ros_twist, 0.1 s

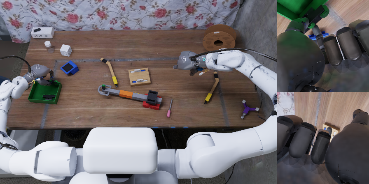R 539 -274 255, 43 -25 -87, -55 -84 -3, 58, tips -61 -129 237, -58 -198 237, -23 -145 131, -4 -146 130, 13 -153 123. L 566 479 83, 7 -1 -100, 100 4 7, 11, tips -54 162 214, -57 182 214, -29 158 121, -10 158 117, 5 162 110. Camera -166 -42 1252, 50 1 -87, 1 -100 0

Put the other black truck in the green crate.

right_twist: {linear: {x: 0.000, y: 0.000, z: 0.000}, angular: {x: 0.00, y: 0.00, z: 0.00}}
right_gripper: {position: 0.060}
right_thumb: {thumb_x: 0.000, thumb_y: 0.000, thumb_z: 0.000}
right_index: {index_x: 0.000, index_y: 0.000, index_z: 0.000}
right_middle: {middle_x: 0.000, middle_y: 0.000, middle_z: 0.000}
right_ring: {ring_x: 0.000, ring_y: 0.000, ring_z: 0.000}
right_little: {little_x: 0.000, little_y: 0.000, little_z: 0.000}
left_twist: {linear: {x: 0.001, y: 0.021, z: -0.026}, angular: {x: 0.00, y: 0.00, z: 0.00}}
left_gripper: {position: 0.000}
left_thumb: {thumb_x: 0.000, thumb_y: 0.000, thumb_z: 0.000}
left_index: {index_x: 0.000, index_y: 0.000, index_z: 0.000}
left_middle: {middle_x: 0.000, middle_y: 0.000, middle_z: 0.000}
left_ring: {ring_x: 0.000, ring_y: 0.000, ring_z: 0.000}
left_little: {little_x: 0.000, little_y: 0.000, little_z: 0.000}
